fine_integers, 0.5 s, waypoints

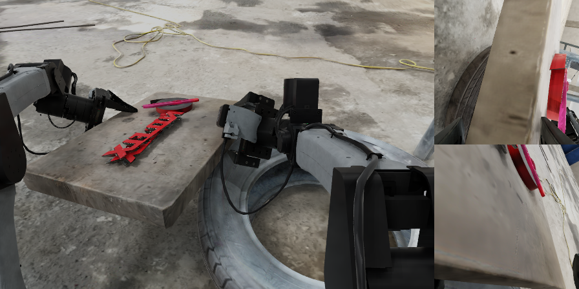R 436 -45 259, 57 73 -36, 62 -10 78, 98. L 476 223 225, 41 -80 -44, 29 -34 90, 58. Camera -126 -109 630, 79 15 -59, 18 -98 0
43625,-4471,25872,14922,20761,17467,9780,47592,22283,22523,19452,5747,2271,5825

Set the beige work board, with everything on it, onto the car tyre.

42318,-3605,28378,14338,20895,18261,9594,47220,20116,24455,18925,5349,1778,5336
